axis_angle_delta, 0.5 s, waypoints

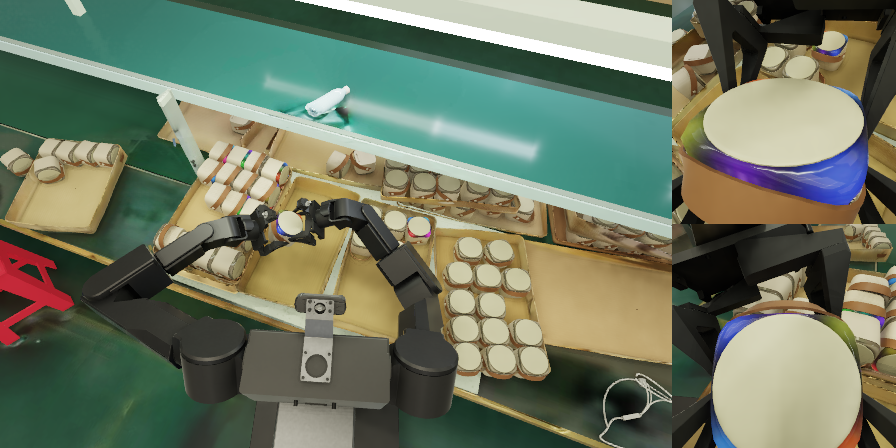R 430 120 288, -7 89 -46, 100 8 0, 83. L 424 158 276, 40 -70 -59, -91 -38 -17, 91. Camera -130 -40 1279, 50 3 -86, 6 -100 0

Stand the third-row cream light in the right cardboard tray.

right position: 0.0 0.0 0.0; gripper: 4.3
left position: 0.1 0.0 0.0; rotation: -0.01 -0.03 1.00 0.4; gripper: 10.0
